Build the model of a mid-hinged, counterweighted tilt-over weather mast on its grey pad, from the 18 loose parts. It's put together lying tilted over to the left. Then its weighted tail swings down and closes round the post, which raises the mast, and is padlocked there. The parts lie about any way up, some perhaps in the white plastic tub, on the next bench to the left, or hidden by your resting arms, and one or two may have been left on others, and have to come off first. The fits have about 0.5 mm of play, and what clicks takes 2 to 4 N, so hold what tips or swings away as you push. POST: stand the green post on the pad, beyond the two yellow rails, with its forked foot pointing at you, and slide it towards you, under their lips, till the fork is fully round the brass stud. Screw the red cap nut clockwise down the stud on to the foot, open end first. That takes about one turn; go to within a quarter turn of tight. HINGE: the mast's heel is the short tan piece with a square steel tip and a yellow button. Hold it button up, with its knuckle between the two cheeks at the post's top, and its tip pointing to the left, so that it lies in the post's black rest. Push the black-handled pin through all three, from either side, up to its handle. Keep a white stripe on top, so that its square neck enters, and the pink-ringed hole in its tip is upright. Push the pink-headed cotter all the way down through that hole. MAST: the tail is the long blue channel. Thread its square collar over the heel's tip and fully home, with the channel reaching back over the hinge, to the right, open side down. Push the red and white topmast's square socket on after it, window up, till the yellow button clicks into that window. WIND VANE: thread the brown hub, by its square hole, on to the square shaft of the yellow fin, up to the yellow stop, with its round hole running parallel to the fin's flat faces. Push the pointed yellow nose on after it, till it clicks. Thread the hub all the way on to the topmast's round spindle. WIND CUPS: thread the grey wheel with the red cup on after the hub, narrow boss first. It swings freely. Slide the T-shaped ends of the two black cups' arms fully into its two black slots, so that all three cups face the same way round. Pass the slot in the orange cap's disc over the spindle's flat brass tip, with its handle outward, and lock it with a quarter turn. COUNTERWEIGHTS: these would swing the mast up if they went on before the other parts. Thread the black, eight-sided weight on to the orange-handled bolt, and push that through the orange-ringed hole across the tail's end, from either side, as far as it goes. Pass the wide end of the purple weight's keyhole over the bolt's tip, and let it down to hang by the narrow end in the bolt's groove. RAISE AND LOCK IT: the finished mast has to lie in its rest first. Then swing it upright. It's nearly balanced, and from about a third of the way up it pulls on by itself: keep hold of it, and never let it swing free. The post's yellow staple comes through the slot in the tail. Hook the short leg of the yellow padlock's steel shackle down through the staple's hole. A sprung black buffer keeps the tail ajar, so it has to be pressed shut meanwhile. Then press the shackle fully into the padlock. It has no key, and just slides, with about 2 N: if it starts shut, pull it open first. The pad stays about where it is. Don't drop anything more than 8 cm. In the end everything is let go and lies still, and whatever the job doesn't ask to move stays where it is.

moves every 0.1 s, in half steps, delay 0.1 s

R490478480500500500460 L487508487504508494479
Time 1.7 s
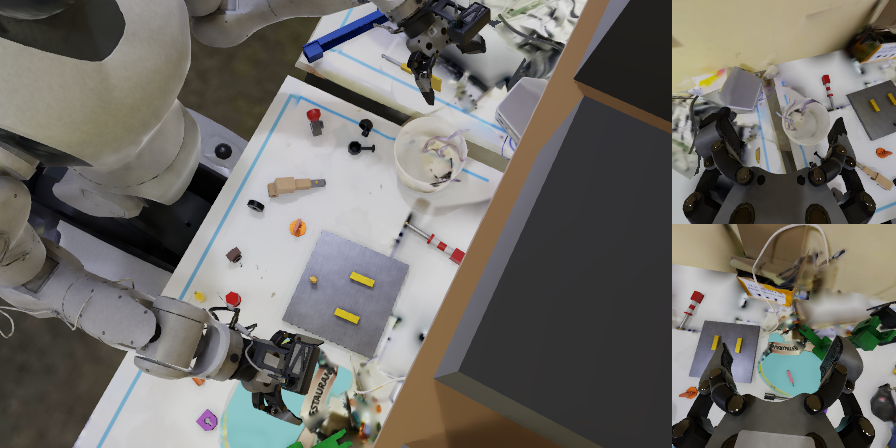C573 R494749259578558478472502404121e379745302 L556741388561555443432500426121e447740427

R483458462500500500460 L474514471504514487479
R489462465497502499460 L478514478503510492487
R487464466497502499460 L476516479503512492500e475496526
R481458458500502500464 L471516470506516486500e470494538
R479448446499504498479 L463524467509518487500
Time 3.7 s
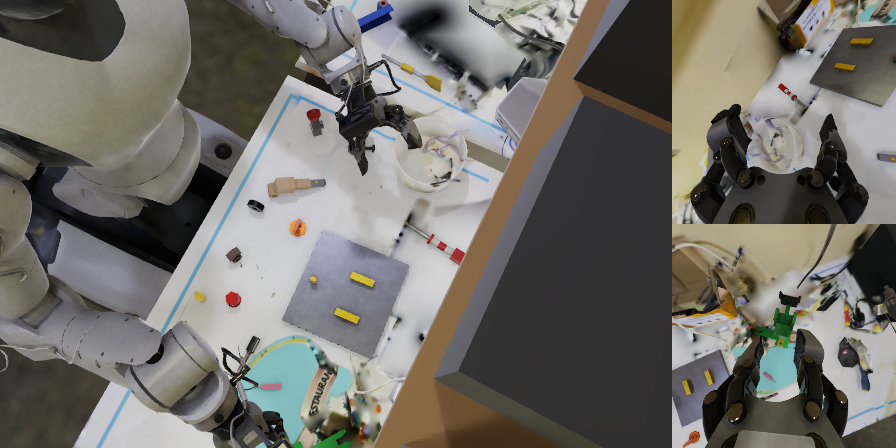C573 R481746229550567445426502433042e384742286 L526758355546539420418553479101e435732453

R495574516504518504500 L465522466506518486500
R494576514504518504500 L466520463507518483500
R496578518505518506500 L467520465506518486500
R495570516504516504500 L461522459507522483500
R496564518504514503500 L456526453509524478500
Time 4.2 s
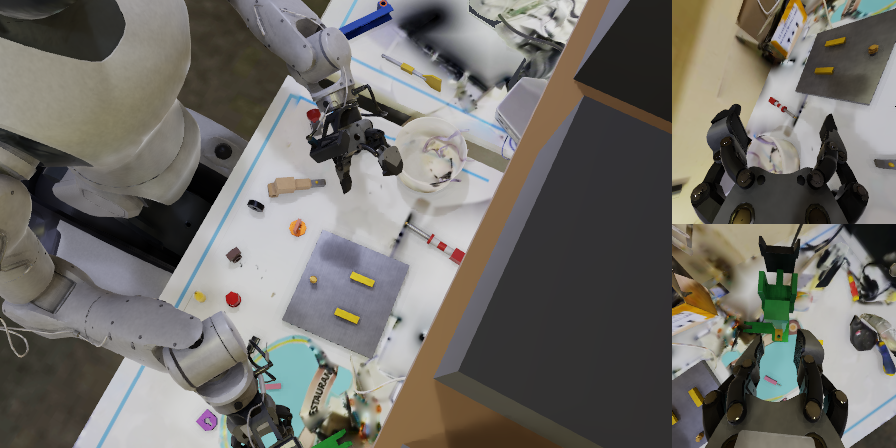C573 R480764231538570439415500448042e385744295 L517764346538538416425565496101e439731455

R495542512504510503500e516508546 L468518467505518488500
R500520509e515506539 L468518467505518488500
R502506504 L463522458508522480500
L468518467506516486500
L470516468506516486500
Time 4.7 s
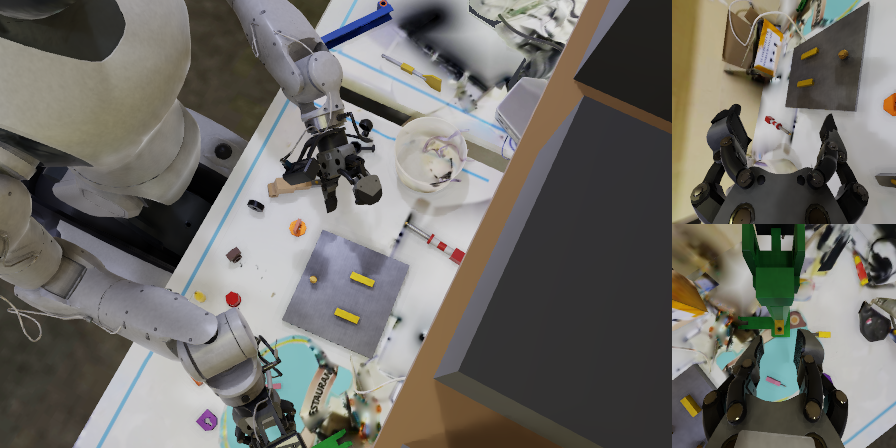C573 R479771233533572439412500452042e388745302 L508769337528539412436576513101e444731455

Re507502519 L465520462506520481500
Re509502522 L470516468504516487500
L476514474505514488500
L478514473505514488500
L476514474504514489500
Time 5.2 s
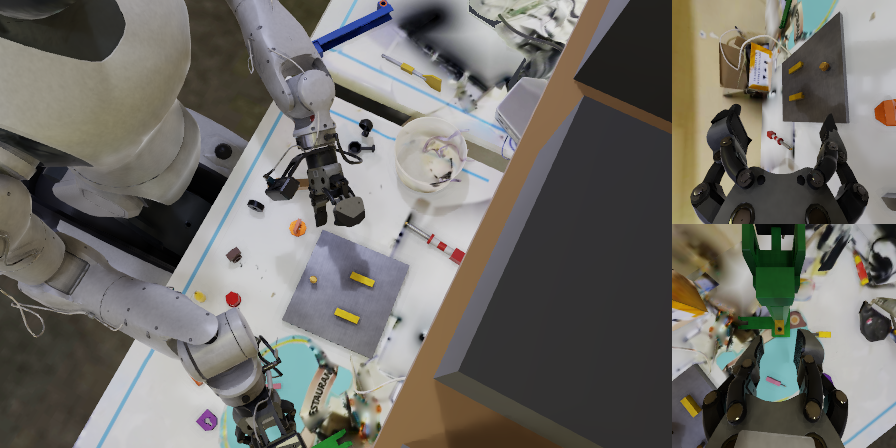C573 R479771233533572439412500452042e389745304 L500774329520540411450583526101e449732452

L482510478502510490500
L487506484502506495500
L489504488502506495500
Re505500513 L492504488502506495500
Re505500515 L490504489503506496500
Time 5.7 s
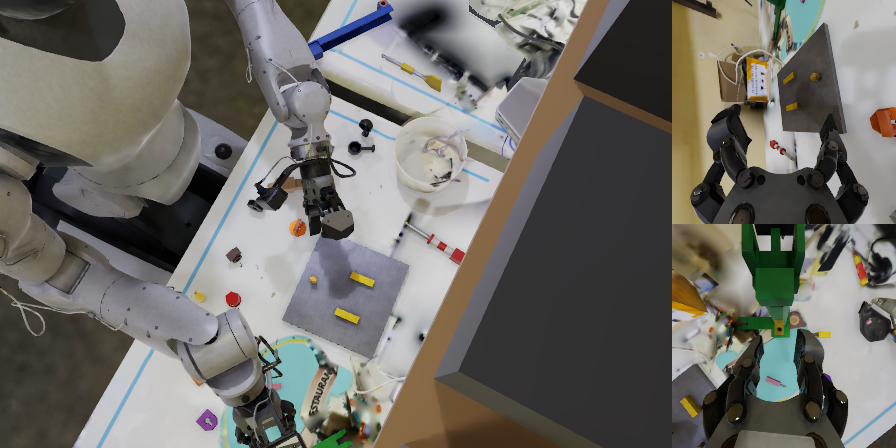C573 R479771233533572439412500452042e389745304 L497776325517541410457585531101e451733450

L492504488502506495500
L492504488500506496500
L490504489501504497500
L494502492
L497500495
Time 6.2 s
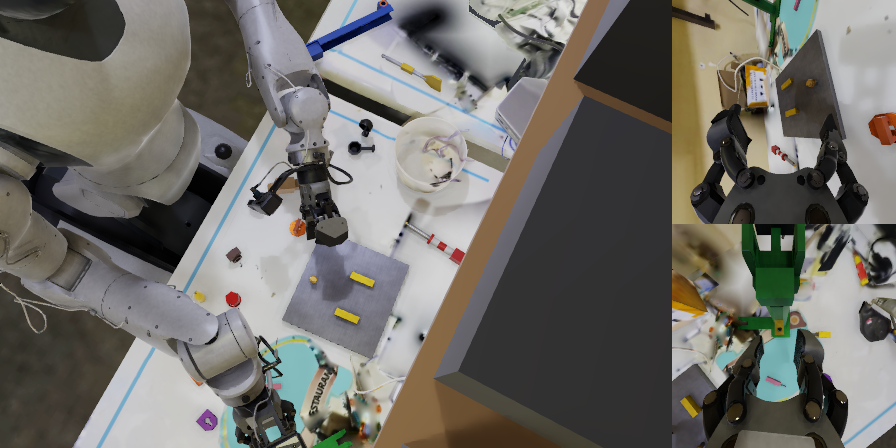C573 R479771233533572439412500452042e390745306 L495777323514542410461586534101e452733449

hold
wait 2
R507516487
R512530476
R509524482500498500500
R507518483
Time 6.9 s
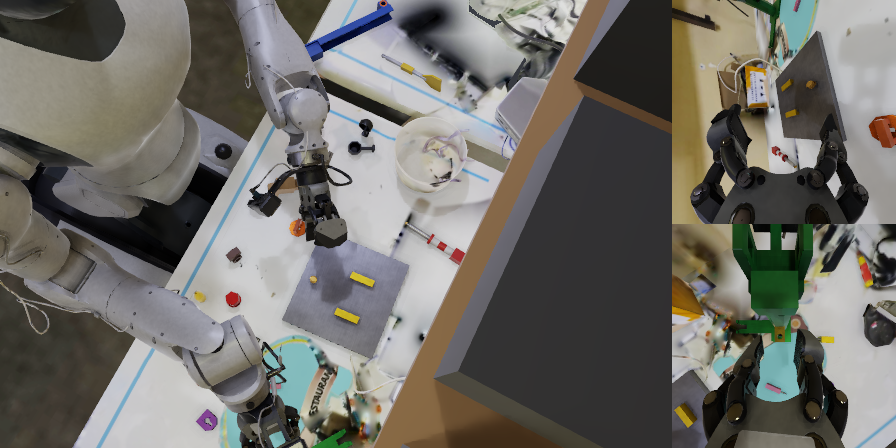C573 R481774231534571439412501452042e391745305 L495777322514542410461586534101e452733449

R508520480
R506520481
R505516484
R504512487
R504510489
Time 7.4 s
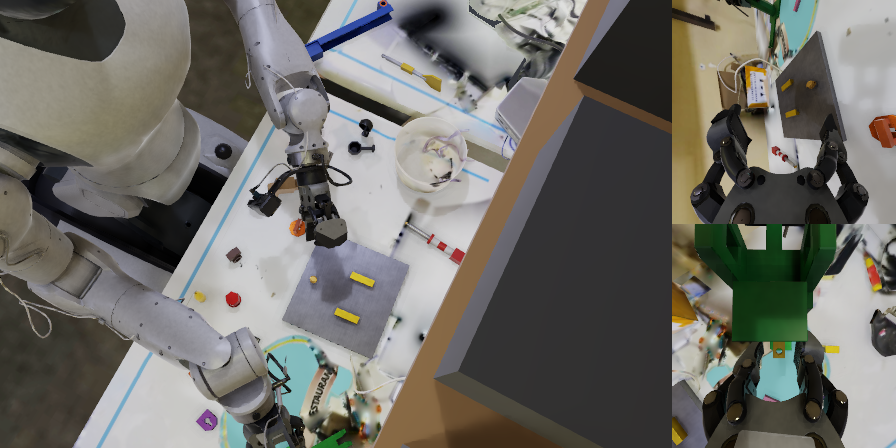C573 R483779227534571439413501452042e393745304 L495777322514542410461586534101e452733449

R504510489
R503506492
R503506492
R503508492
R503508492
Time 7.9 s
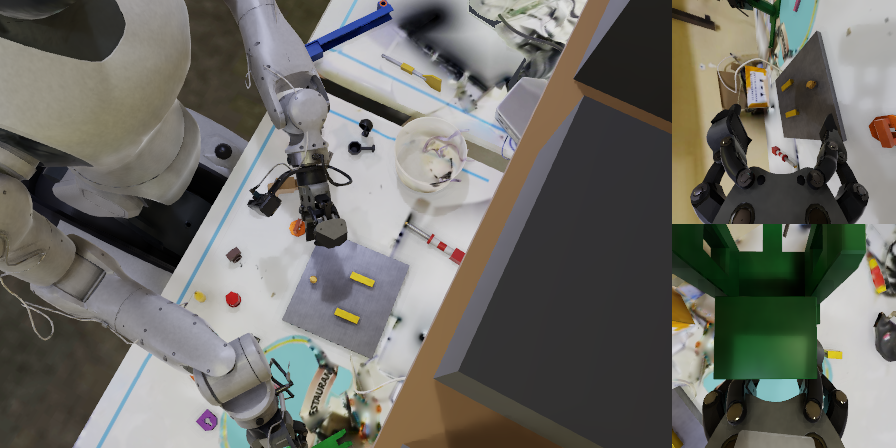C573 R484781225534571439413501452042e394745303 L495777322514542410461586534101e452733449

R500504496500500500460
R501500497500500500460
R499500498500500500472
R499500498500500500472
R499500498500500500472
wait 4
R501470502500498500490
R501442502500496500490
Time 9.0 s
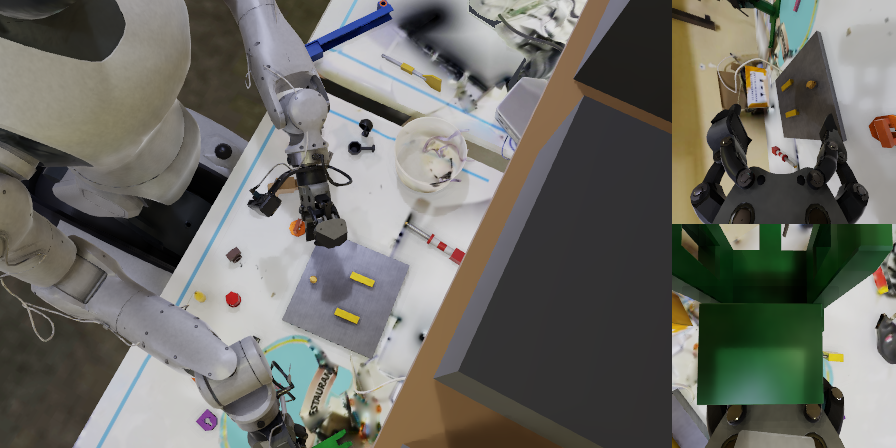C573 R484781225534573440413500451028e394745301 L495777322514542410461586534101e453733449

R514430506496482500490
R522438513496468500490
R522454518496464502490
R519464515495464503490
R518468518496464502490
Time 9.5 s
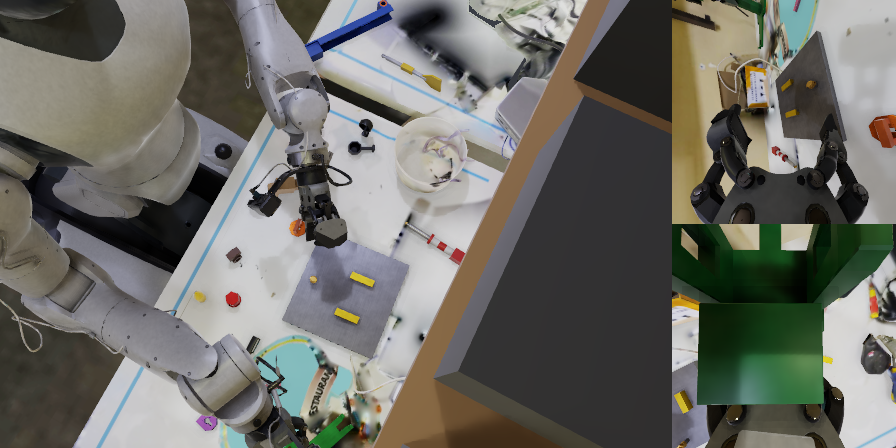C573 R488769228546572448426498433028e392744296 L495777322514542410461586534101e452733449

R518468518496466502490
R517468516496466502490
R519466515496464502490
R521464514496464502490
R521464514496464502490
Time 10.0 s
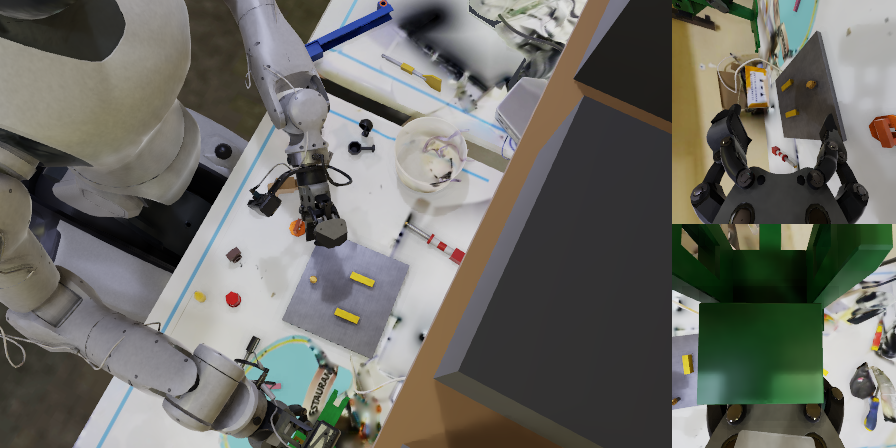C573 R493763234559573465453496412028e388742288 L495777322514542410461586534101e452733449

R522466516496466500490
R520468517496466500490
R521474523496464502490e501480453
R523478524496464502490e501476448
R522482525497464504490
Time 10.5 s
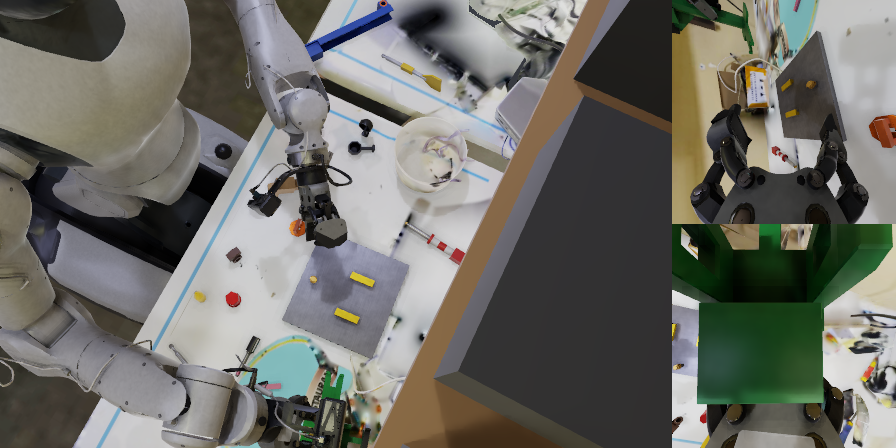C573 R498756241566574486485494401028e389739279 L495777322514542410461586534101e452733449

R522484527499464503490
R525486532498464501490
R525490537498466501490e511474461
R527496540500464500490e512472458
R526500538500464500490
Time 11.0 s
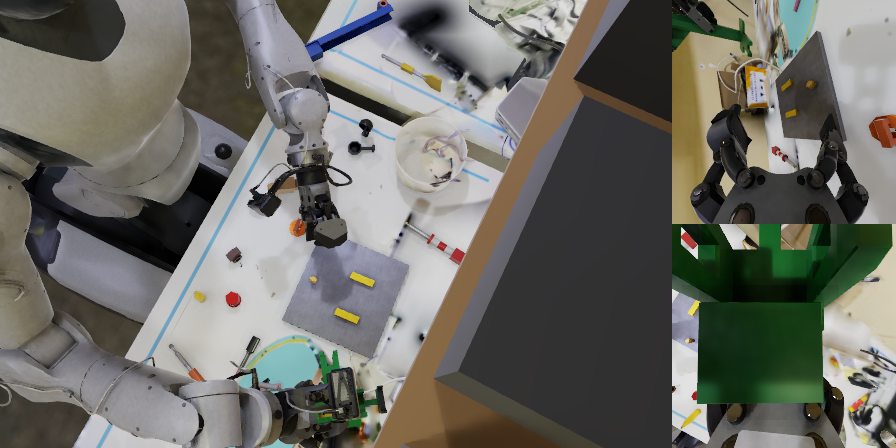C573 R504754250566575508519494402028e392733269 L495777322514542410461586534101e453733449

R527504545501464502490
R529504553503464501490
R531510556502464499490e530476476
R533514562504464498490e534472474
R529522557503464501490
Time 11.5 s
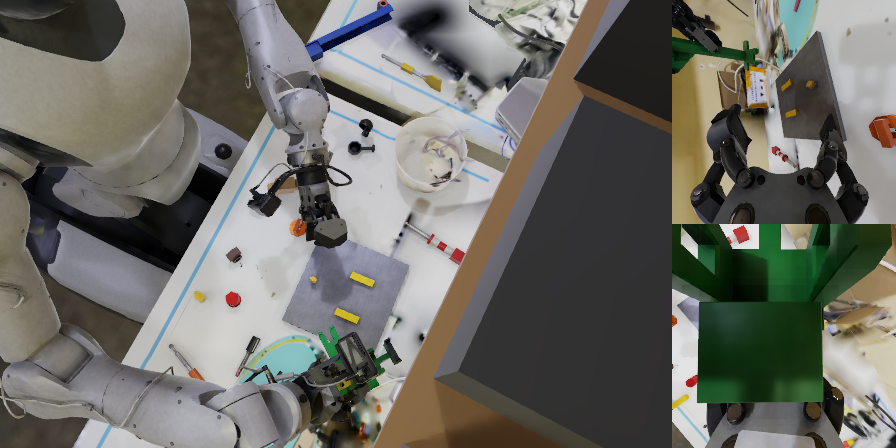C573 R511756264559574531551495414028e399728264 L495777322514542410461586534101e453733449

R529522557503466501490
R523512546504478500490
R525512550504480500490e531480491
R530518559504472498490e542474490
R519516542502476499490
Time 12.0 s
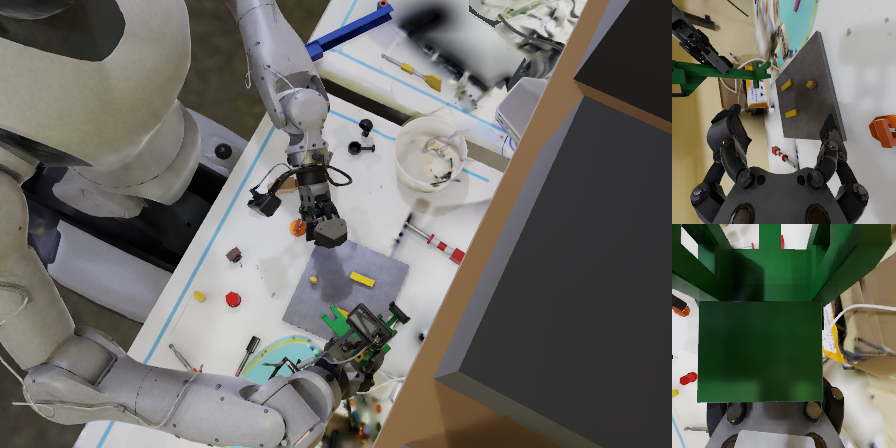C573 R516762277549574547571498430028e408724262 L495777322514542410461586534101e453733449

R522516543503478501490
R527520558504472500490
R519518542500478500490
R514518520495480503490
R517516529500480500490e563414482
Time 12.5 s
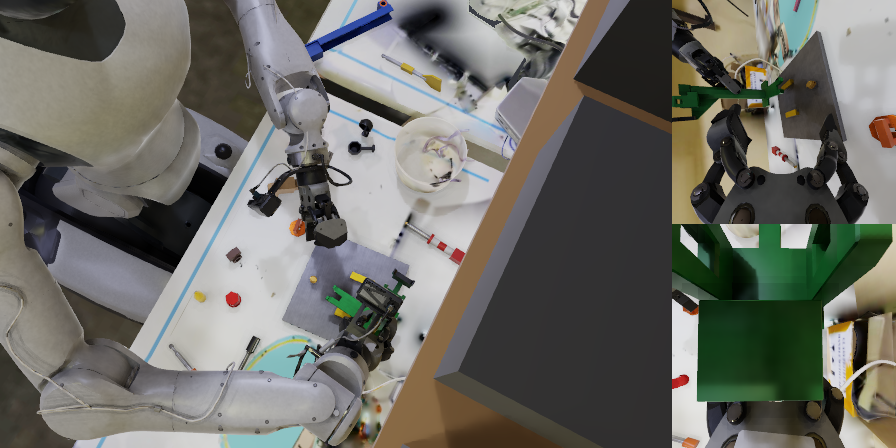C573 R521767290538571559584500446028e419712257 L495777322514542410461586534101e453733449

R516516528496480502490
R514514518496484500490
R511512517497490499490
R504518512496494502490
R502516513e519488511
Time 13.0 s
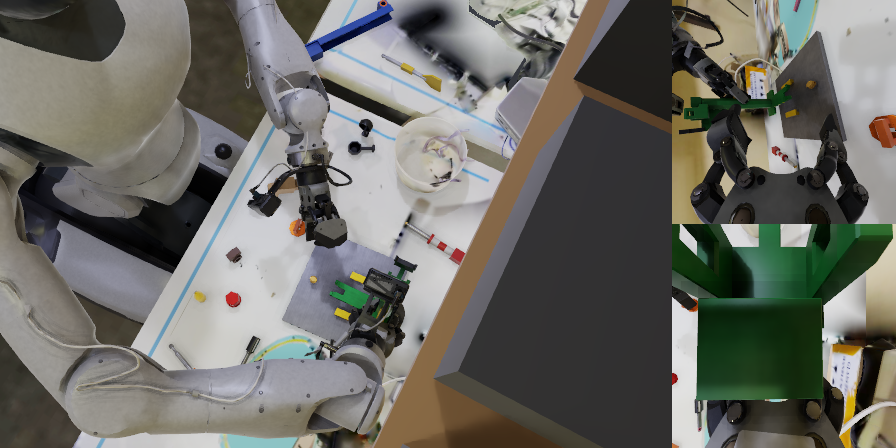C573 R524771295530571563590500457028e431699257 L495777322514542410461586534101e453733449

R503512510500496500490
R504510507
R502510508500496500490
R501512511
R502510508
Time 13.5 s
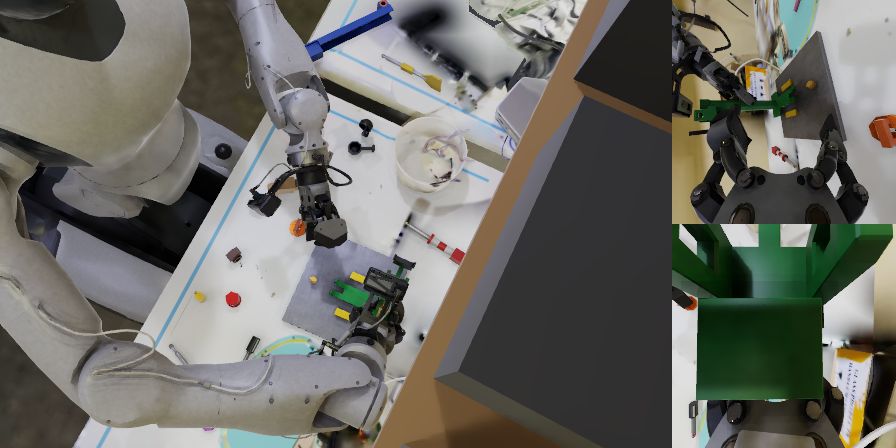C573 R524775296528571564591501460028e434698259 L495777322514542410461586534101e453733449

R502502508e511488504
R501502506e508488503
R502500504
R503496505
R503496505
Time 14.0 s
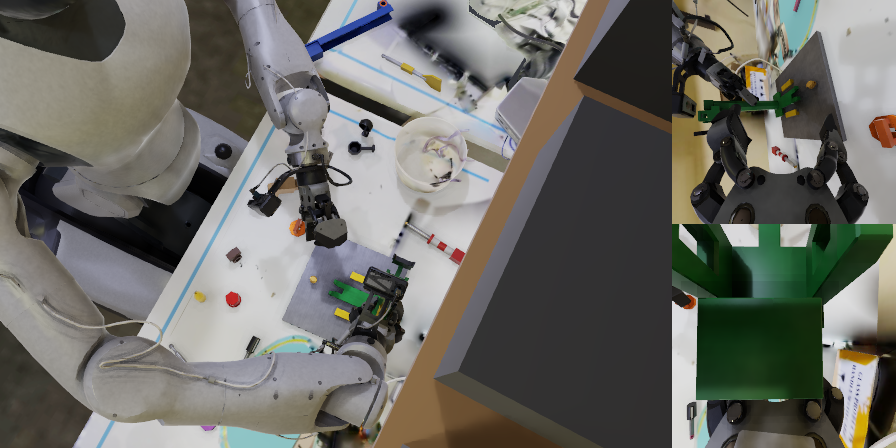C573 R524776297527572564592501460028e435697260 L495777322514542410461586534101e453733449

R503496505
R502498504
hold
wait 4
R501506497499498498490
R502510495
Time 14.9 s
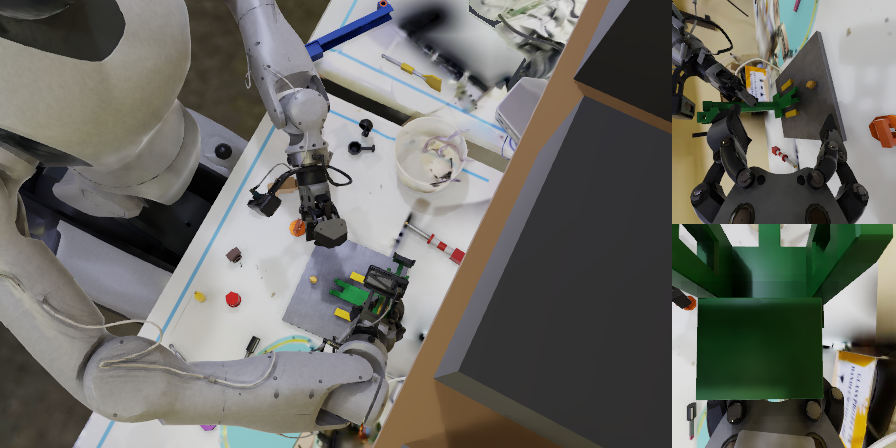C573 R524775297527571564592500461028e435697260 L495777322514542410461586534101e453733449

R500510496
R495514498
R496516500e509490504
R496514500e512488505
R497508495498498501514
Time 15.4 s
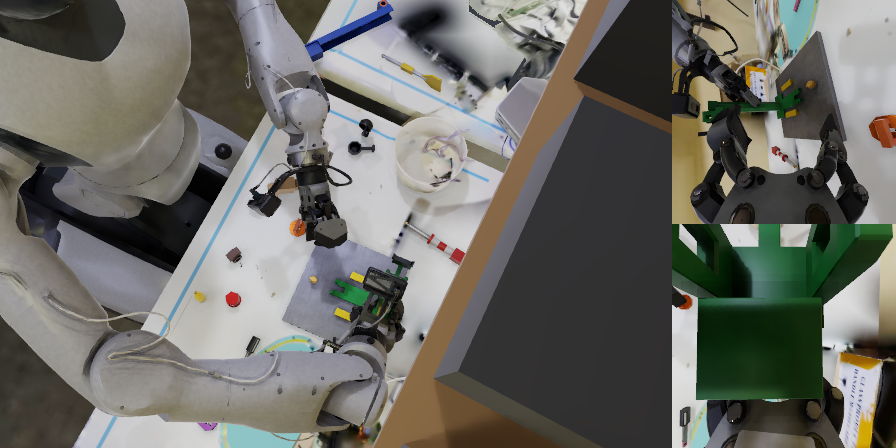C573 R524778298528571565592500461028e436697261 L495777322514542410461586534101e453733449

R500502496
R498502496
R496504497498500501492
R496504497498500501490
R498502496500500500493
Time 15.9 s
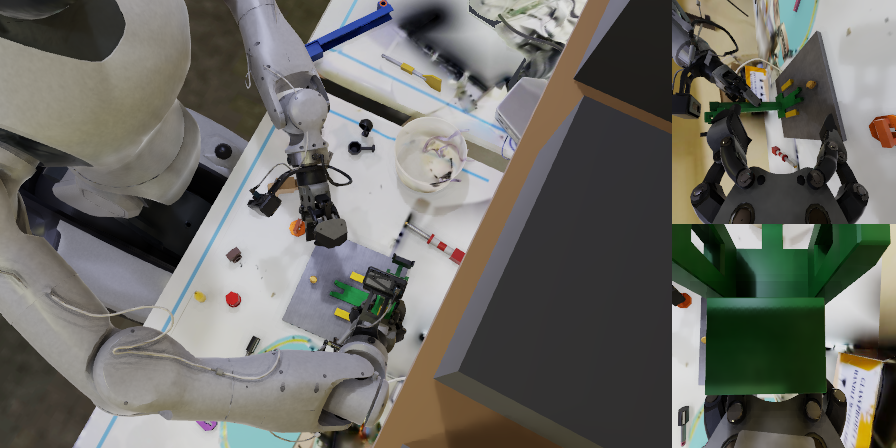C573 R524778298527571565592500462035e437696261 L495777322514542410461586534101e453733449

R498502496
R498502496
R498502496
hold
hold
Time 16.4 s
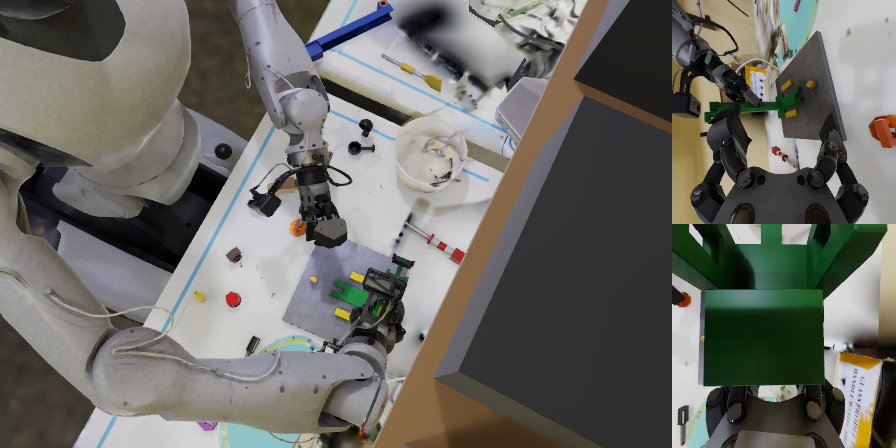C573 R524778297527571565592500461031e437696261 L495777322514542410461586534101e453733449

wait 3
R492502502500502500500
R485500505
R487498505
R491496505
R494496505e497480490
R492496506e500478491
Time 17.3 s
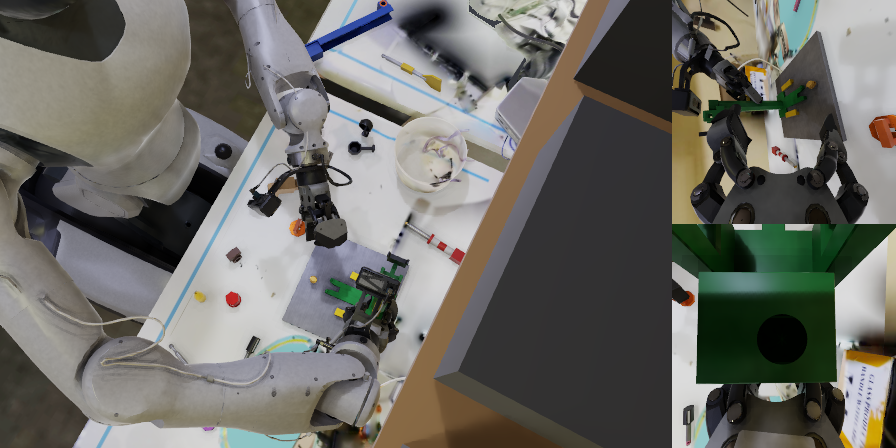C573 R521779298528571565592500460031e434695258 L495777322514542410461586534101e453733449

R488498504
R489498505
R494498505
R497498504
R501496502
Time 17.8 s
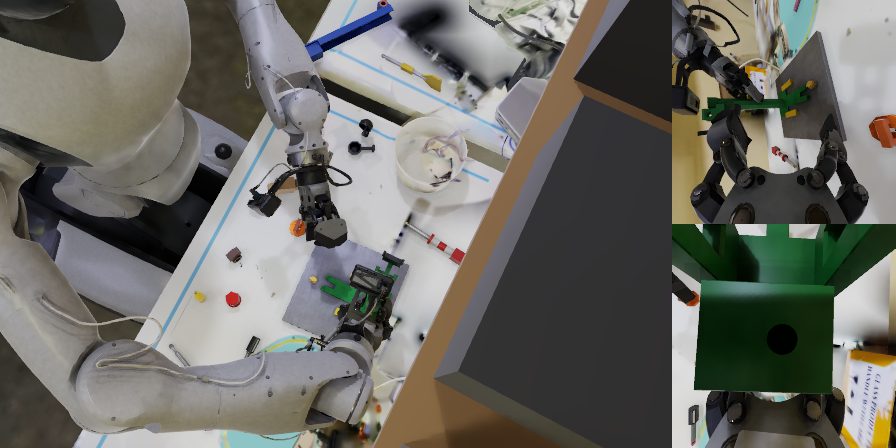C573 R519779298528571565592500461031e433692256 L495777322514542410461586534101e453733449

R501496502
R501498502
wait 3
R489498505
R477500512
R471500513
R471502510
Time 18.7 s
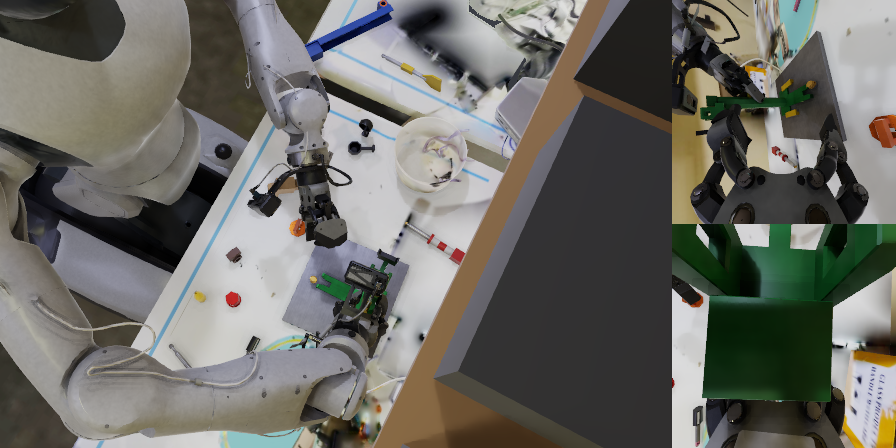C573 R516778300528571565592499461031e431692254 L495777322514542410461586534101e453733449

R479502506
R482500505
R484500504e496484493
R486500503e497484495
R487502502
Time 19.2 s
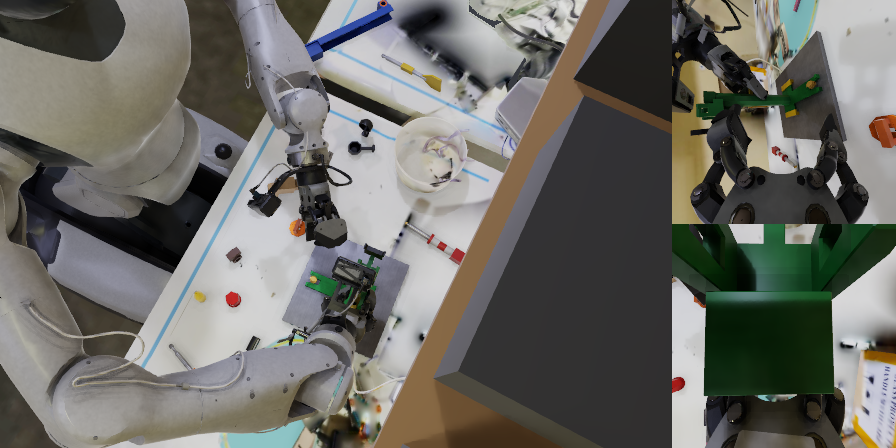C573 R512778302528571565592500460031e428690252 L495777322514542410461586534101e453733449

R488502504
R487502505
R490500503
R492500502
R493502504
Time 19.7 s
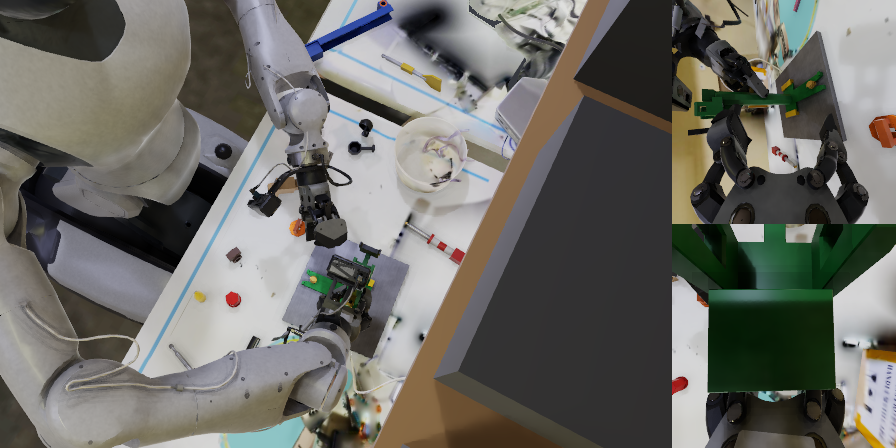C573 R510778302529571564592499460031e427689251 L495777322514542410461586534101e453733449

R493502504
R495502503
R495504503
R495502503
R495502503
R495502503
R495502503
R495502503
R495502503
R495502503
R495502503
R495502503501500502507
R495502503501500502507
R496502502
hold
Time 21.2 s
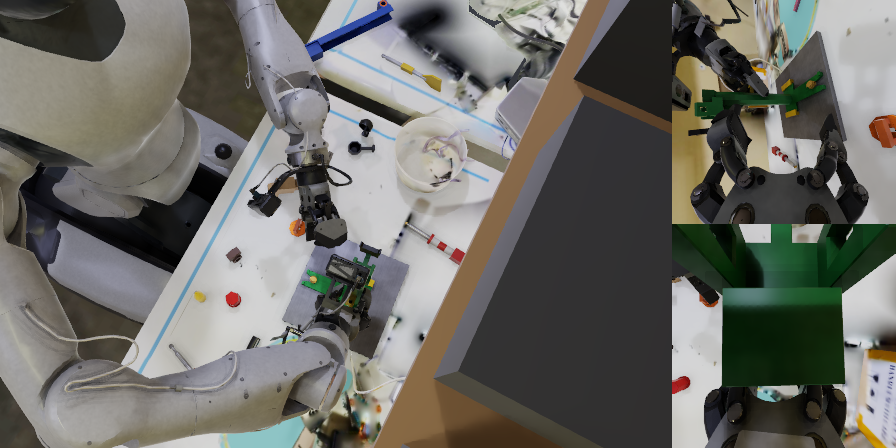C573 R509778303528571565592500460037e427688250 L495777322514542410461586534100e453733449

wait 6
R493484486 L511486526
R486468469 L523474549
R487468471 L523478545
R487468471499502503500 L520476544
R488464468501506506500 L522470552
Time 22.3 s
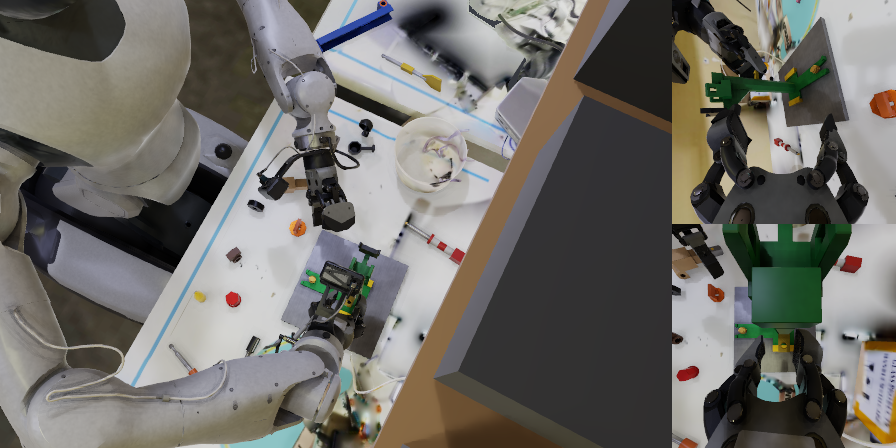C573 R506774299527571565592501460039e423686247 L498773330514542410461586534100e453729455

R491458460503508505500 L531468561
R496470471501506502500 L519480542
R488468468505514509500 L519480542
R477460463510522520500 L521472550
R473456451510524524500e475456486 L518480536
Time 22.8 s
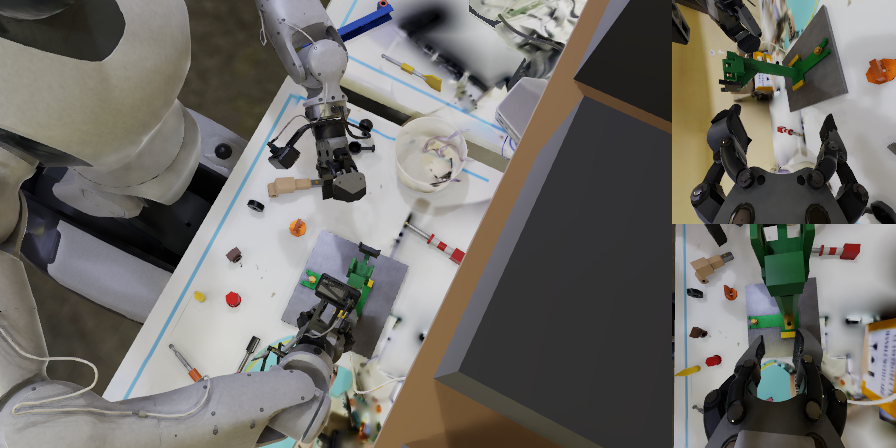C573 R501767292525571565587512453039e418680244 L504766342514542410461586534100e454723464

R474454453508524525500e476456488 L504492512
R472456454508524525500
R473454455510524524500
R469462457505524524500
R469466462503524523500
